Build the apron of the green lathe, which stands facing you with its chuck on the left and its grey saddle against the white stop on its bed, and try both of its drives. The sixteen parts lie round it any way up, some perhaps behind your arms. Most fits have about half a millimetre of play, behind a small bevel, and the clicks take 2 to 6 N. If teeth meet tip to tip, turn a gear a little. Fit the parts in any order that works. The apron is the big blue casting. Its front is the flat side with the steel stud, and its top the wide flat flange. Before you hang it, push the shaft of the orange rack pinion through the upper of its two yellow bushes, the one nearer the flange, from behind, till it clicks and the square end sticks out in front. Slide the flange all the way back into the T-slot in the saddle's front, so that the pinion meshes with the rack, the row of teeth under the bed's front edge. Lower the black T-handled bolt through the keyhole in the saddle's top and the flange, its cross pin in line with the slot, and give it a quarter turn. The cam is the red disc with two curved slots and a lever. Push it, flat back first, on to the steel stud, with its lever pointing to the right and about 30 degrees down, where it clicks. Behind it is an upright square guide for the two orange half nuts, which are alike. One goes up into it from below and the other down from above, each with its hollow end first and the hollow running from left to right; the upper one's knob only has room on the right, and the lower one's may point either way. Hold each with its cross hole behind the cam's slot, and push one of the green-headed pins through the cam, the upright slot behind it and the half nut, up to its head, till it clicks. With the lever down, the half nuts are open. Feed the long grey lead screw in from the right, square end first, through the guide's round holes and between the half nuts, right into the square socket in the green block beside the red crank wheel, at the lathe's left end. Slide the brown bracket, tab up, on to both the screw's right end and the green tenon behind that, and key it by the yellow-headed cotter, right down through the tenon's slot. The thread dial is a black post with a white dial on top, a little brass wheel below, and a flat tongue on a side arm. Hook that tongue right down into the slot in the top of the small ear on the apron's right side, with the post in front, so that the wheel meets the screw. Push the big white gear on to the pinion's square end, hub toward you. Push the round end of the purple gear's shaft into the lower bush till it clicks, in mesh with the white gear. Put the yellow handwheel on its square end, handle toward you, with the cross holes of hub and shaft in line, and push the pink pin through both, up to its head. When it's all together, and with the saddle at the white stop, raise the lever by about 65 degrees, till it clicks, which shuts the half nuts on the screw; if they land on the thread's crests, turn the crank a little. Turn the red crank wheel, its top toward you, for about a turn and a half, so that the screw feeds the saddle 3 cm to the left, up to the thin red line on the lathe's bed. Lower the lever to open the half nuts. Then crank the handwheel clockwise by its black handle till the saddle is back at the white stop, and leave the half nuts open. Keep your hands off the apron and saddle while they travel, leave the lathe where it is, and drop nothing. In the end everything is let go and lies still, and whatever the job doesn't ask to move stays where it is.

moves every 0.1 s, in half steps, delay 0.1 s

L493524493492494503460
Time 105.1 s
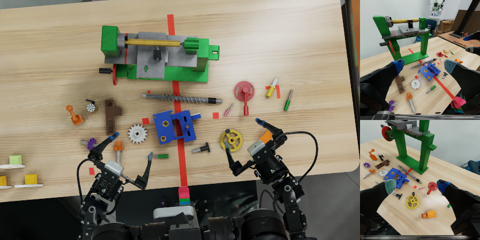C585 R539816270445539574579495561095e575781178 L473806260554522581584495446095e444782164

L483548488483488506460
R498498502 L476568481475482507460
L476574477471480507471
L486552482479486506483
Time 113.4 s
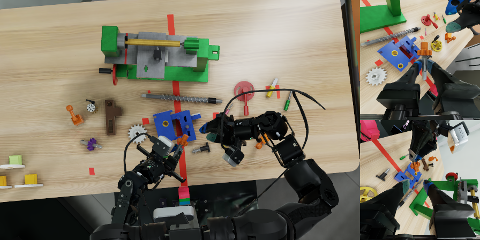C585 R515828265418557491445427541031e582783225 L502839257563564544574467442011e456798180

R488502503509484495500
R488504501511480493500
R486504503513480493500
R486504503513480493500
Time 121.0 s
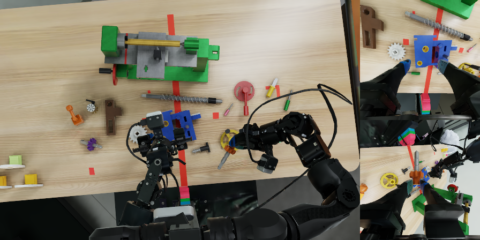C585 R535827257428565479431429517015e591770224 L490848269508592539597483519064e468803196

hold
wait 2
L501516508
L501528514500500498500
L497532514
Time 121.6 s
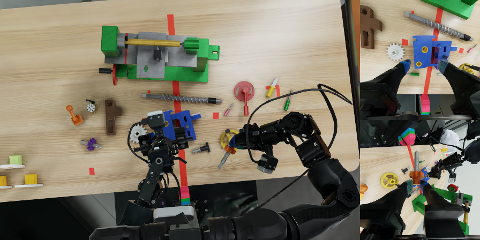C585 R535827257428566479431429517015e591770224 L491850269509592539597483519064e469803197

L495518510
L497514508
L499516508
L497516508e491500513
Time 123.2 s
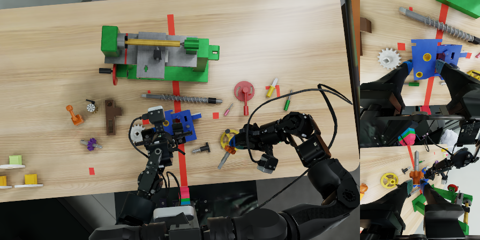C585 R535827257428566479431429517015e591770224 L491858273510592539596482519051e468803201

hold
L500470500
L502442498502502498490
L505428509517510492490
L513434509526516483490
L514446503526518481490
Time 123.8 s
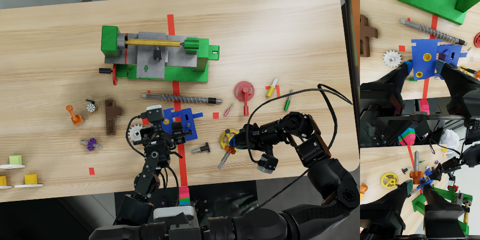C585 R535827257428566479431429517015e591770224 L493847274519587545596473511051e465803199

L512450503526518481490
L512446505526518481490
L512446505526518481490e460492480
L511446507526518481490e459492484
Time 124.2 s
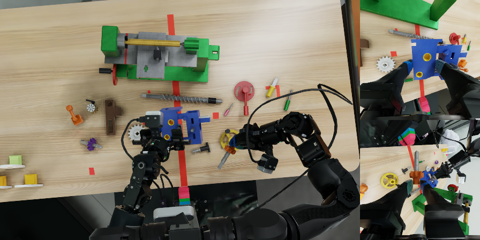C585 R535827257428566479431429517015e591770224 L496839273536577553592460496051e461802193

L510448505528518483490
L516444506528518481490
L512450503526518483490
L512448505526518481490
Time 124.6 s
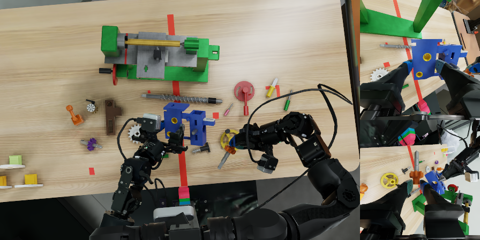C585 R535827257428566479431429517015e591769225 L499827274555558560582450474051e454801190

Re504490504 L512446503526518481490
Re504490504 L512446505526518481490
L512448505526518481490
R499492508502510504490 L512450505524518480490
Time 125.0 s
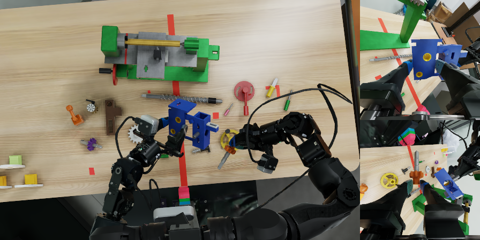C585 R535827257427565479431429517015e592768225 L502817274570538560569445454051e451800189

R498486516503518510490 L512450505524518480490
R500480520503526514490 L511446507526518481490
R500476522502530516490 L509446507526518481490
R499472528498528518490 L510448505526516481490
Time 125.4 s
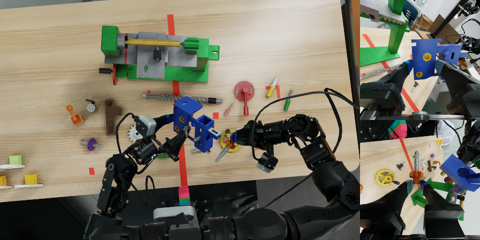C585 R535823262420559494442423526015e593767223 L505807274582518554554445436051e449799191

R495468532496526520490 L512448505526516481490
R489462547492524523490 L512454505522516482490
R487458553487520527490 L510458505520514484490e475494532
R486474537492512517490 L506474505513508489490e467490525
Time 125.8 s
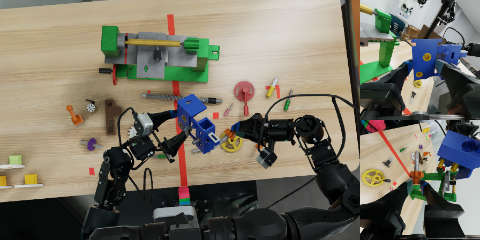C585 R534816270411546504459418540015e593767222 L506798275588499547540450423051e447799195

R484472541492510517490 L504492498504504496490
R481464546488510523490
R484468543492508519490
R488474537492508515490 L502496500e477490510
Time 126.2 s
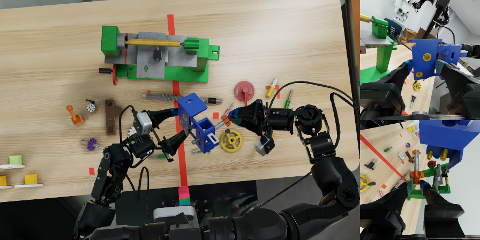C585 R531810277407536508471416546015e590771225 L507797275589498545538451422051e444798197

R486474535490508515490 Le473486511
R484472535492508517490
R487476529495506514490 L500496502
R490482523495504510490
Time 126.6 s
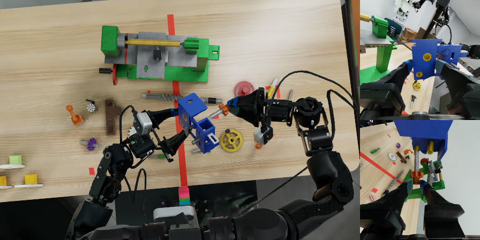C585 R529805284404526511483417553015e588773229 L507797274589498545538451422051e440797199

R490484519497502510490 Le477488512
R490486515497502508490 Le475486511
R492488515497502506490
R492488515497502506490
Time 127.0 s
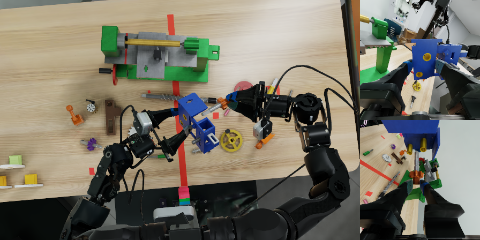C585 R528803286403523512488417555015e586774230 L507797275589497545538451422051e439796200

R491488513497502508490
R491488513497502508490 Le481488510
R493492507 Le481488510
R496494504
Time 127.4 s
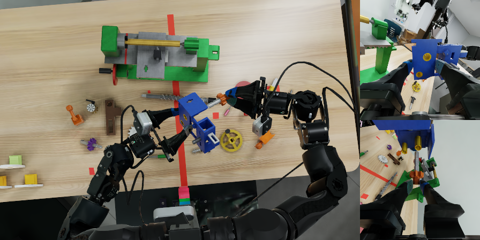C585 R528801289403519514492418556015e585775232 L507797275589497545538451422051e437795200

R496496502
R496498502
R496498502
R496498500
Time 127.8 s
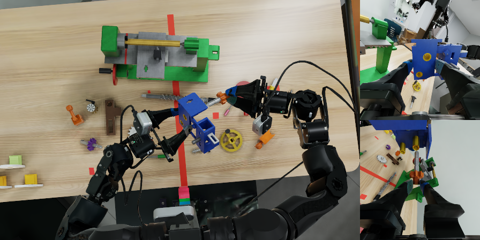C585 R527801289403518514493418556015e585775232 L507797275589497545538451422051e437794201

hold
hold
hold
hold
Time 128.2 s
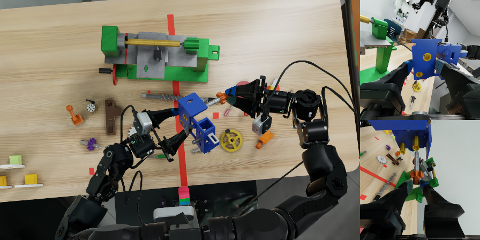C585 R527801289403518514493418556015e585775232 L507797275589497545538451422051e436794201

R494502497498500498490
R491504493
R493502491
R497502494
R498504496498502498490
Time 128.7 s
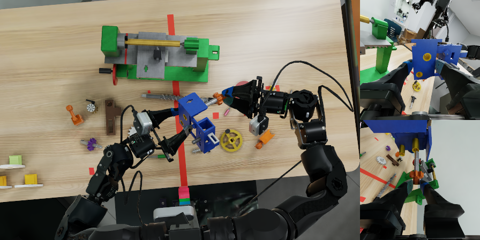C585 R525800288403519514492418556015e585775232 L507797275589497545538451422051e436794201

R496502496
R497500494
R497500494
R495500493
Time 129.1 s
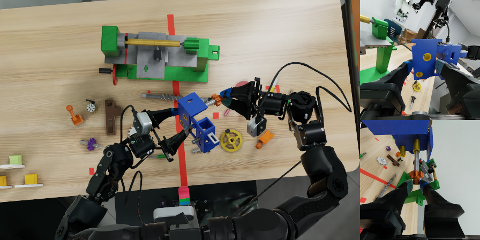C585 R524801287403519514492418557015e586775231 L507797275589497545538451422051e436794201

R494500495
R494498495
R494498495
R495498493
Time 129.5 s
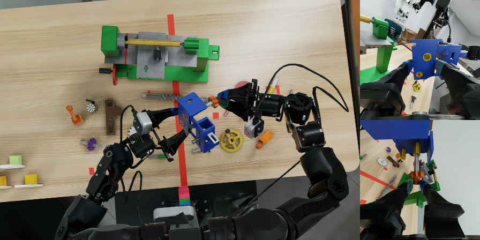C585 R522800286403519514492418557015e586775230 L507797275589497546538451422051e436794201

R493498493
R494498495
R494498495
R494498495
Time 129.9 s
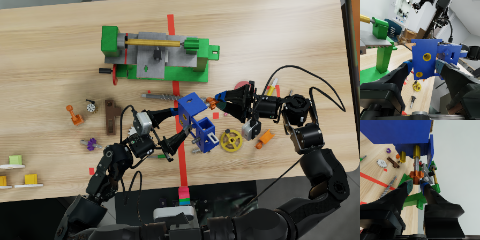C585 R520800286403519514492418557015e586775230 L506797275589497545538451422051e436794201

R491498493
R490498495
R496500498
hold
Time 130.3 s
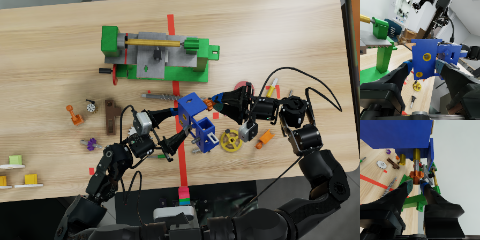C585 R518799284403519513492418557015e587775229 L506797275589497545538451422051e436794201

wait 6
R502500500
R500498500502498502490
R494496497
R489496493500498502490
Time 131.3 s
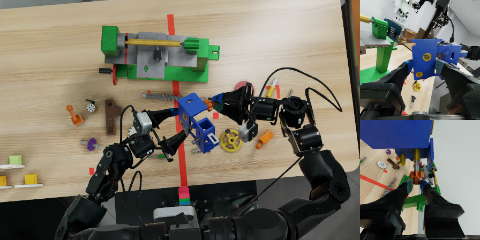C585 R519799284403519513492418557015e587775229 L507797275589497545538451422051e436794201

R485496492
R483494490
R483494490
R483494488
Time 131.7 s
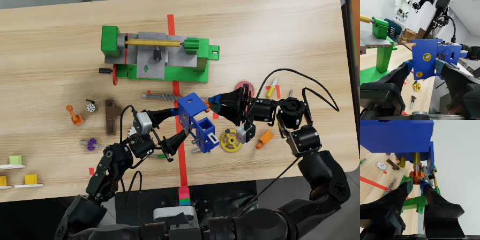C585 R517798283403519513492418557015e587775229 L507797275589497545538451422051e436794201

R485494488
R485494488
R485496490
R485496490
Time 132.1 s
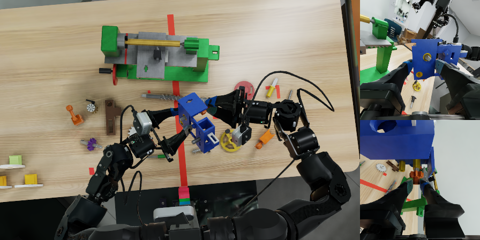C585 R514798282403519513492418557015e587775228 L507797275589497545538451422051e436794201

R487494491
R489494489500496504490
R491494491500496504490
R491494491498494504490
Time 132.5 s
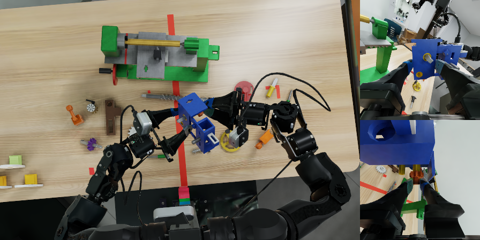C585 R512797281403519513492418557015e587775228 L507797275589497545538451422051e436794201

R493496491500496504490
R493496491
R493494493
R493494491
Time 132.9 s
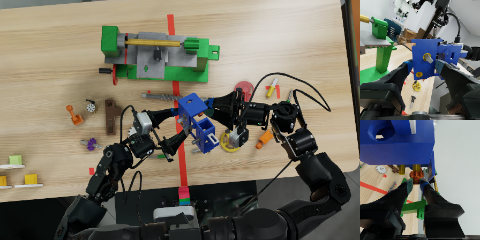C585 R513797281403518513492418557015e587775228 L507797275589497545538451422051e436794201

R493496491
R493496491
R493494493
R493494493
R495494493
R495496493
R494496495
R494496495500496502514
R494496495500496502513
R496500496498498500510
R497502494
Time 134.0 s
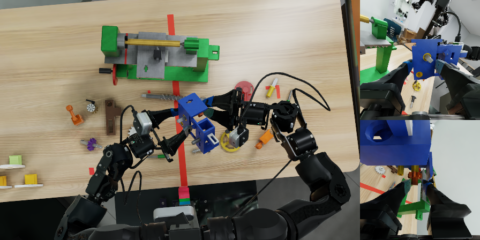C585 R512796281402517513493418556025e587775228 L507797274589497545538451421051e436794201

R497502494
R497502494
R513500493
R525500493
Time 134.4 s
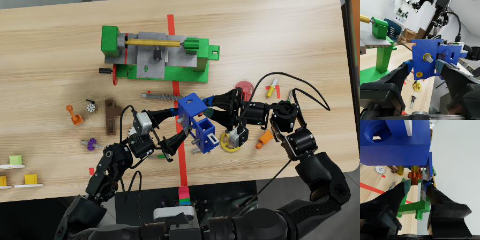C585 R512796281402518513493418556026e587775228 L507797274589497545538451421051e436794201

R531500495
R527508507498504496500
R531512513501508492500
R531512513501508494500
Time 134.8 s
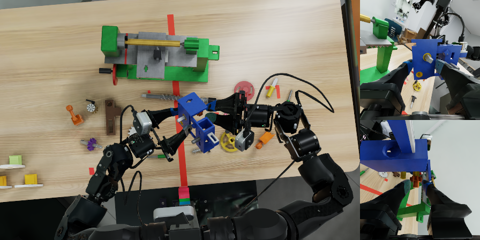C585 R514794277401514507492418557026e588774227 L506797275589498546539451422051e436794201

R533512513499510494500
R531512515499510492500
R531512513501508492500
R531510513501508492500
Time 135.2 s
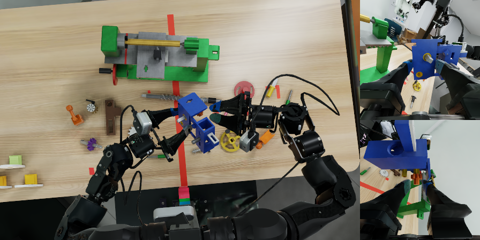C585 R517794277401514507493418557026e589772226 L506797275589497545538451422051e436794201

R526512517501508492500
R520512516501508492500
R516512516501508494500
R514512516501508494500
